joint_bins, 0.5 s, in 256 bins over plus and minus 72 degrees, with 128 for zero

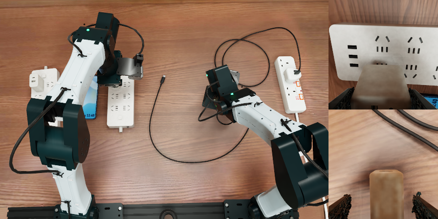R joints 20 100 52 -21 13 32, 353 -165 36, 40 -9 -91, -26 -97 -2, 58. L joints -10 121 99 -65 1 80, 411 171 94, 5 -4 -100, -100 0 -5, 47. Camera 47 29 905, 30 -1 -95, -3 -100 0

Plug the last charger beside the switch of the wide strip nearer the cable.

128 128 128 128 128 127 163 128 128 128 128 128 128 11
